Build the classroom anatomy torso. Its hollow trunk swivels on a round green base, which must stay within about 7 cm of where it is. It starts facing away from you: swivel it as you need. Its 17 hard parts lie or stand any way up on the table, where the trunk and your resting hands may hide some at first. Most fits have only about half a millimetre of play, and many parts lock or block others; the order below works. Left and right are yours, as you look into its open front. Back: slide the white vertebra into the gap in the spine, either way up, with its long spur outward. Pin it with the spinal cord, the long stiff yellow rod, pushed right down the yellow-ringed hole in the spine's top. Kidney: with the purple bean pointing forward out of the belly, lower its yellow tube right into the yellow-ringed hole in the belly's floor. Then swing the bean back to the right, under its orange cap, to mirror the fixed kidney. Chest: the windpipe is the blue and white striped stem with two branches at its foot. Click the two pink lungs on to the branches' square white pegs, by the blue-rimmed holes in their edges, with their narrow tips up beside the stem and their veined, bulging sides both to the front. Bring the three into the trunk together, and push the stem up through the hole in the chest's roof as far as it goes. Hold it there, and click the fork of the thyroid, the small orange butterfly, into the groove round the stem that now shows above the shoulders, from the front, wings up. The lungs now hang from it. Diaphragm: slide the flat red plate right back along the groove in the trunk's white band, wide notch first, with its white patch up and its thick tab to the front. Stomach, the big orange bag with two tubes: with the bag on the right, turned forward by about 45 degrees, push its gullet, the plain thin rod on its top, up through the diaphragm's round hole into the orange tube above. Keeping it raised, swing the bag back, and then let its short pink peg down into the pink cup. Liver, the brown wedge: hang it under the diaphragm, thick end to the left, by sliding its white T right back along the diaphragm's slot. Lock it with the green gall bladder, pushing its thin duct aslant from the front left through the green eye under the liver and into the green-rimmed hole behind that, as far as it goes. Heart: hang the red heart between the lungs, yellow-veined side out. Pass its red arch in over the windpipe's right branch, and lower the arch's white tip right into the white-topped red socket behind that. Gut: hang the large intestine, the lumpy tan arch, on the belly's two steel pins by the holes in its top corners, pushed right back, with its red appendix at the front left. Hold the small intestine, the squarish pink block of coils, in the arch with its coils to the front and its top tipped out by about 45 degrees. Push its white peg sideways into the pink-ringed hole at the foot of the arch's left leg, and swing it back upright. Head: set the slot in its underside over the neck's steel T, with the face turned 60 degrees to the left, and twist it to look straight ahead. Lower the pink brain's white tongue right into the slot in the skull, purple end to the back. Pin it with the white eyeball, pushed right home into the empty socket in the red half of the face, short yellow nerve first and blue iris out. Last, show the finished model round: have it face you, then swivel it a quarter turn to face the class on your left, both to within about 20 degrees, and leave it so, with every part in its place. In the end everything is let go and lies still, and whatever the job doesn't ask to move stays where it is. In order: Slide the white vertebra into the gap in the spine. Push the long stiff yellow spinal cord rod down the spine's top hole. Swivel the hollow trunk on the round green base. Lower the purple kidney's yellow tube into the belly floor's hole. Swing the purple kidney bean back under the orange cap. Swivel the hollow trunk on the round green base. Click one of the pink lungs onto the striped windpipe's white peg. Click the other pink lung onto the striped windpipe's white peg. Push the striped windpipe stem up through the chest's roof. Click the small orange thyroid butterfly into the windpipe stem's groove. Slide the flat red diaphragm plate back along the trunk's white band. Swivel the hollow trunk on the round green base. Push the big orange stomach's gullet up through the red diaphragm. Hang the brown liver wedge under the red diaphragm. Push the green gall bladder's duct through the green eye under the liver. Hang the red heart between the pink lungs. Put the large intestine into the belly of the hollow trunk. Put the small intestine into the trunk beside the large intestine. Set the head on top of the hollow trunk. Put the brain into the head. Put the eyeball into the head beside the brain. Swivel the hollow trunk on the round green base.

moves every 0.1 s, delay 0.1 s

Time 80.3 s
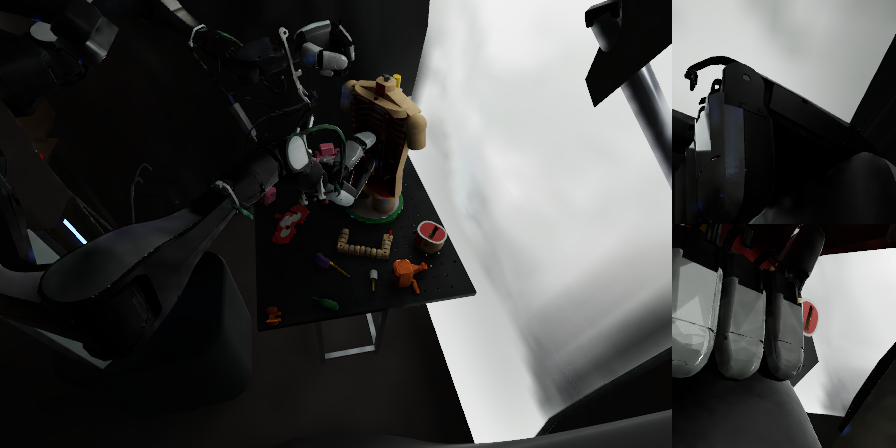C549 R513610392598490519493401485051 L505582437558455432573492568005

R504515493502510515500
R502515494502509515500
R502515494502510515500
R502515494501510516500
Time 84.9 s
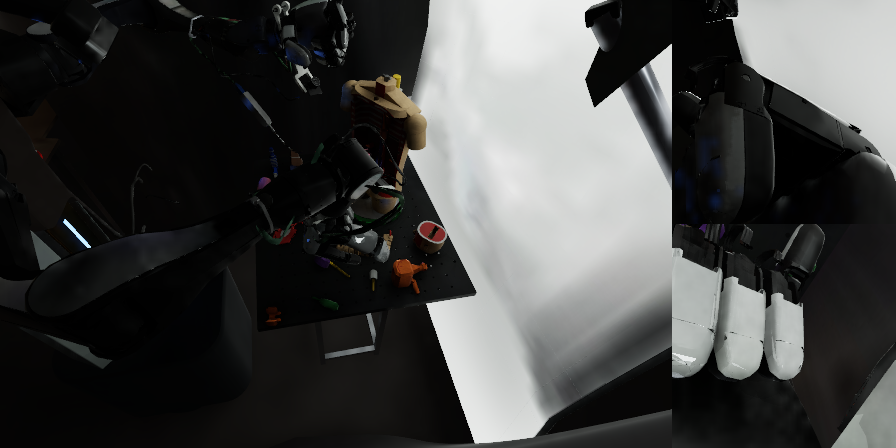C549 R509629341543569442564431465051 L494565405508462408595475519045

R489502461496505502500 L488502480509509499500
R488503462495505502500 L488505481510509499500
R487504463495504502500 L488506481510509500500
R485505463495504502500 L489508483511508500500
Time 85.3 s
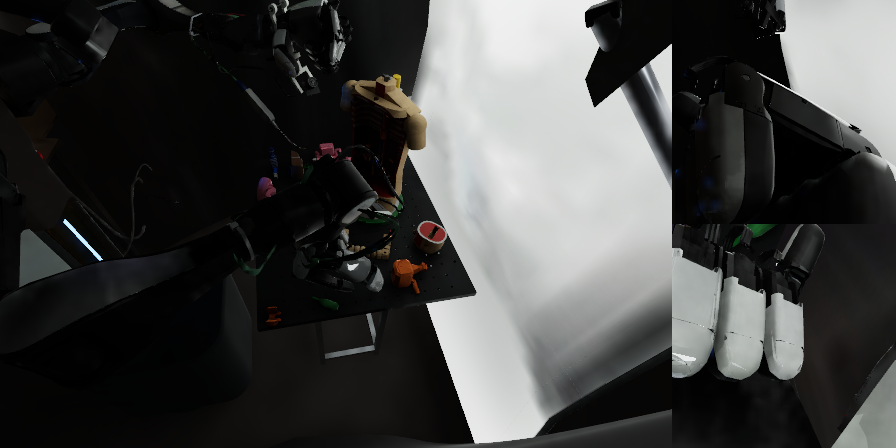C549 R505629328538566435564431466051 L489567398496474404596473503045

R483505462495504503500 L489510484511507499500
R483505463495504503500 L490511485511507499500
R483506464495504503500 L490512486511506500500
R481507464495504503500 L491514488512505500500
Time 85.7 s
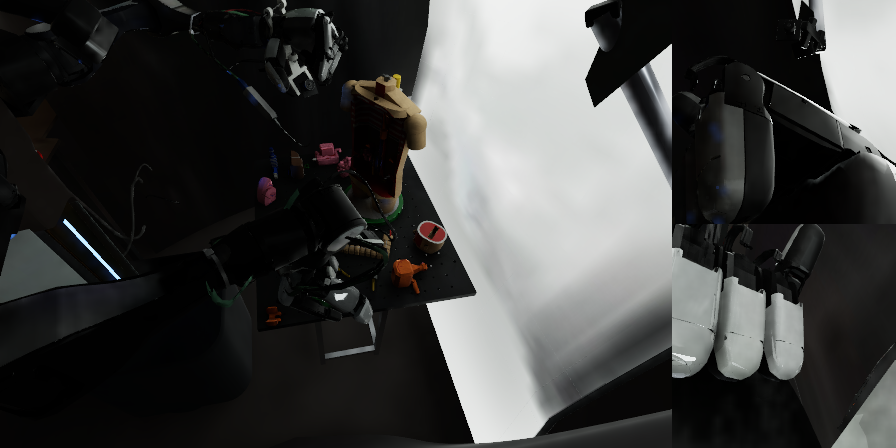C549 R500631315533563430564431468051 L485571392487489401596473490045

R480507465495504503500 L491513488511506500500
R479506465495504503500 L492514489512506500500
R478506466495504503500 L493516491513505499500
R478506467495504502500 L494516492512504499500
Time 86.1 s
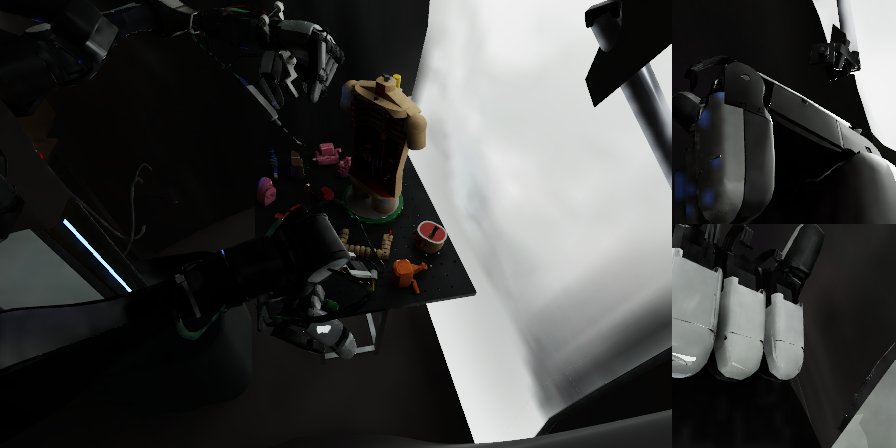C549 R492634302527559424566431469051 L482577388480506402595476479045

R478506468495504502500 L494516493512504499500
R476506468495504503500 L494517494513504500500
R476505469496504503500 L494517494513504500500
R476504469496504502500 L496517495513503499500
